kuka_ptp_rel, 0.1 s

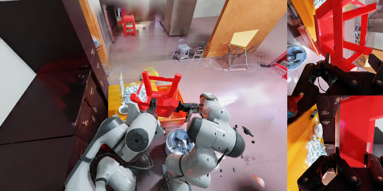R joints -28 5 -5 -134 72 79 -50, 465 -198 721, 22 97 -7, 5 5 100, 50. L joints -38 -62 -9 -142 14 125 59, 285 -36 982, 71 -26 -65, 62 -20 76, 89. Camera -66 28 1544, 63 -2 -78, -6 -100 -3

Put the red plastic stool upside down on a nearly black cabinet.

R: PTP_REL {A1 -0.12, A2 -0.02, A3 -0.02, A4 0.17, A5 0.14, A6 -0.82, A7 -0.12}
R: GRIP(11.7)
L: PTP_REL {A1 -0.15, A2 0.01, A3 0.08, A4 0.00, A5 0.18, A6 -0.01, A7 -0.10}
